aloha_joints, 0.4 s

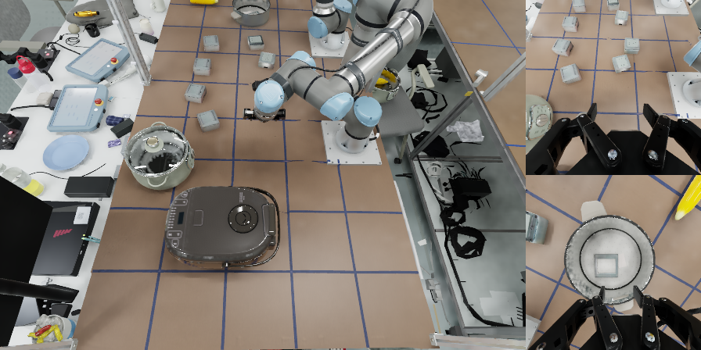R joints 44 -80 108 -120 -89 -77, 457 -660 140, 0 0 -100, 49 -87 0, 60. L joints -47 -87 -105 -99 68 137, 426 452 256, 0 -50 -87, -100 -1 0, 88. Camera 469 1124 1033, -4 -48 -87, -100 0 5
[-0.822, -1.513, -1.833, -1.729, 1.193, 2.385, 1.00, 0.760, -1.390, 1.888, -2.090, -1.550, -1.337, 0.69]

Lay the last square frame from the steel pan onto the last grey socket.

[-0.822, -1.513, -1.833, -1.729, 1.193, 2.385, 1.00, 0.785, -1.260, 1.949, -2.278, -1.552, -1.311, 0.69]
